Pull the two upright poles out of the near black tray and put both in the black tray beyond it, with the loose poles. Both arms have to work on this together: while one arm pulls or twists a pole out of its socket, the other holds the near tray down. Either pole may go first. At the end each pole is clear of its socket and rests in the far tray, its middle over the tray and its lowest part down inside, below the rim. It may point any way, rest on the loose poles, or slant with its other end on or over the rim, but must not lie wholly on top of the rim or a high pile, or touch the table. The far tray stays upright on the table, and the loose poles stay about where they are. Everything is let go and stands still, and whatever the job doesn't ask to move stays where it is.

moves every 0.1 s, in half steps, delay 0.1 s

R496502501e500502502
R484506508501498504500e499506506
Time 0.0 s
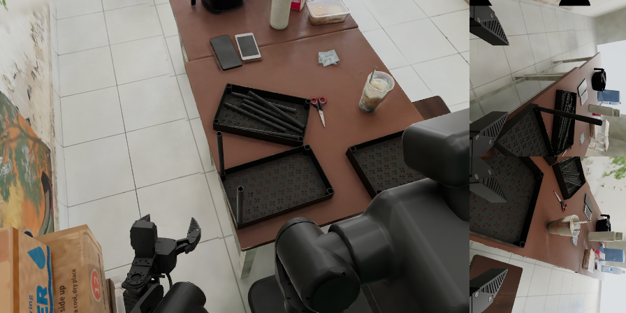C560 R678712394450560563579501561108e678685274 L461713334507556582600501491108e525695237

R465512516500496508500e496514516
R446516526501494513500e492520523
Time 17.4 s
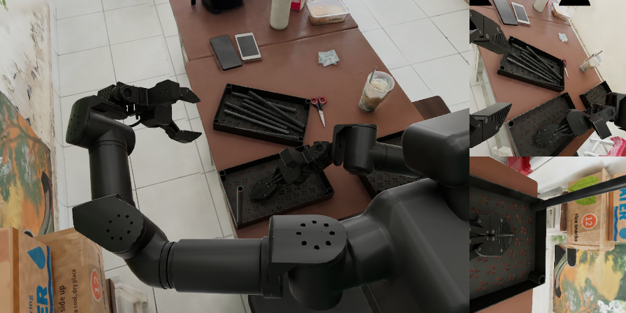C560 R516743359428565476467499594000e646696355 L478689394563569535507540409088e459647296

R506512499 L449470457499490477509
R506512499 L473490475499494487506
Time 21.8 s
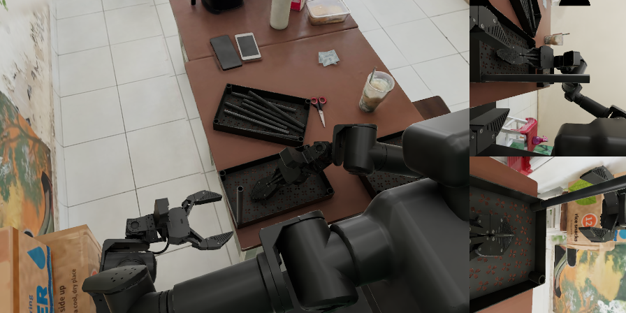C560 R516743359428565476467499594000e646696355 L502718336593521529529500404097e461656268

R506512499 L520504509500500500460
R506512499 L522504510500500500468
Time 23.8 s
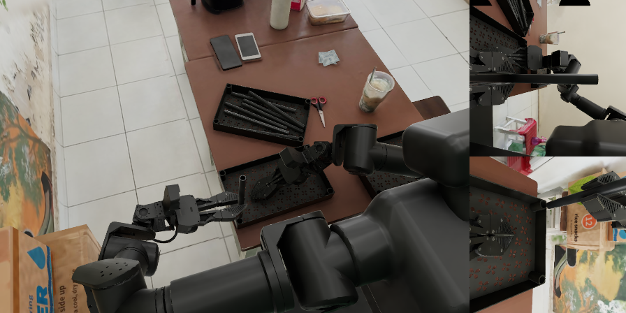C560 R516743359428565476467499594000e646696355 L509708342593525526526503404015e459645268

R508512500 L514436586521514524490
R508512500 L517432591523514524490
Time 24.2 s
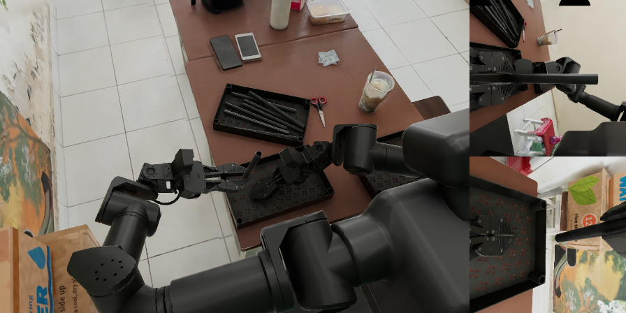C560 R516743359428565476467499594000e646696355 L512697358590539521514519403015e459646272

R506512499 L518428593523516524490
R508512500 L518424595525514525490
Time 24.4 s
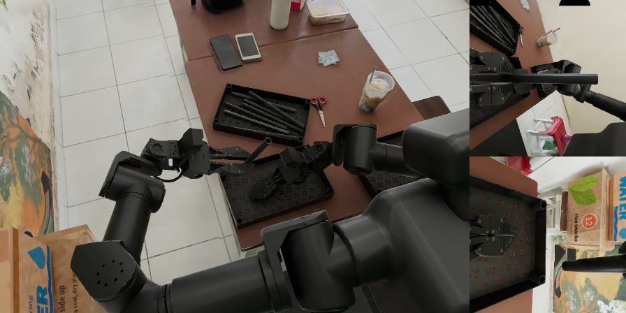C560 R516743359428565476467499594000e646696355 L514692367587547518506526404015e459651277

R508512500 L517426591523514524490
R506512499 L518428587523514522490
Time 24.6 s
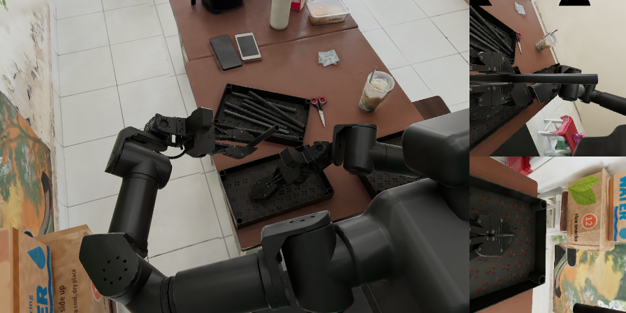C560 R516743359428565476467499594000e646696355 L515688373584552517500531405015e460655282

R506512499 L517438574520512517490
R506512499 L512448561515510516490
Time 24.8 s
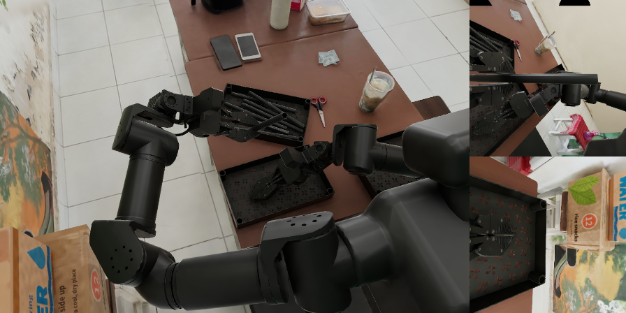C560 R516743359428565476467499594000e646696355 L517680383580558517492539408015e462659292

R506512499 L506468534508504508490
R508512500 L503482513
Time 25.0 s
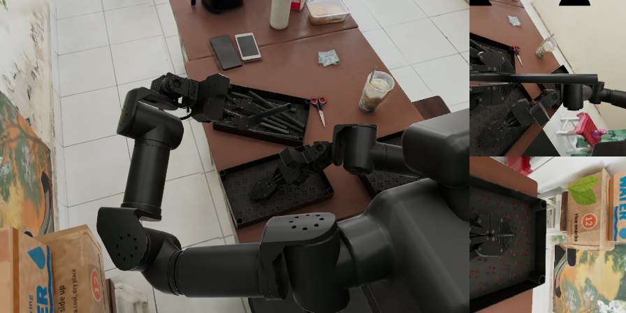C560 R516743359428565476467499594000e646696355 L518677387578560517488541410015e463660297

R506512499 L500496502
R506512499 L500496502
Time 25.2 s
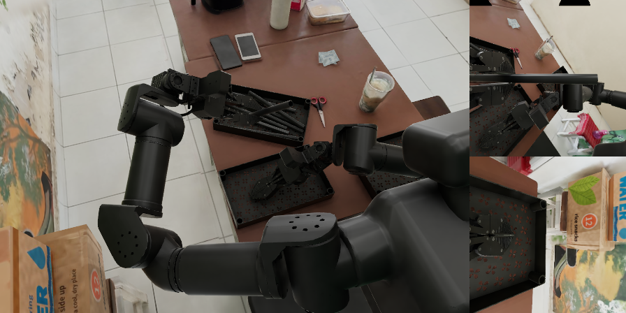C560 R516743359428565476467499594000e646696355 L518677387578560518488542410015e463660297

R506512499 L500496502
R508512500 L500496502
R508512500 L500496502
R506512499 L500496502
R506512499 L500496500
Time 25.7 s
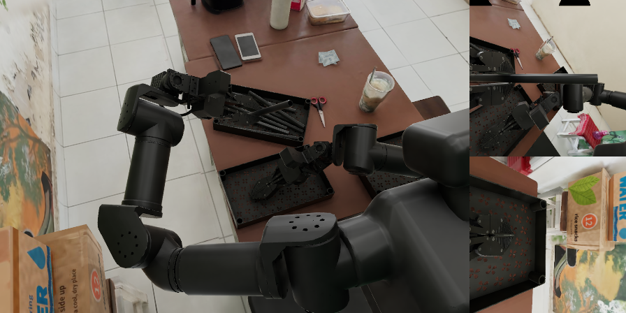C560 R516743359428565476467499594000e646696355 L518677387578560518489542410015e463660297

R506512499
R506512499
R506512499
R506512499 L501502504e502502507
R508512500 L499512514501500504490e505506512
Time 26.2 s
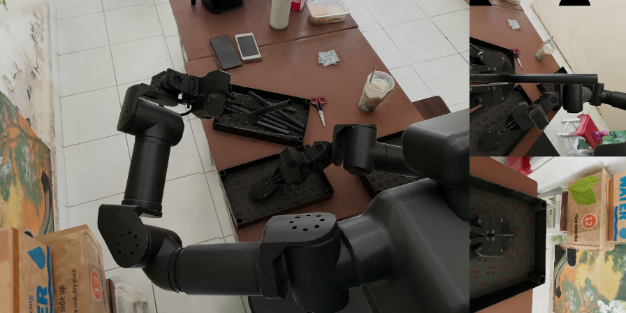C560 R516743359428565476467499594000e646696355 L518677387578560518489542410015e463660298

R508512500 L498526526502498511490e509510521
R506512499 L497538538503496513490e512516526
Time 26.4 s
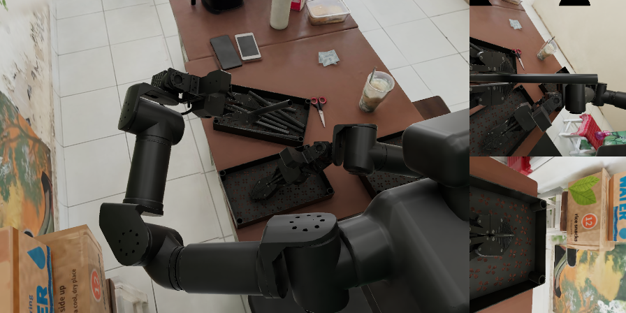C560 R516743359428565476467499594000e646696355 L517680390575563519488542410015e464661300

R506512499 L494550550504494516490e519520533
R506512499 L494560558505494520490e523524541
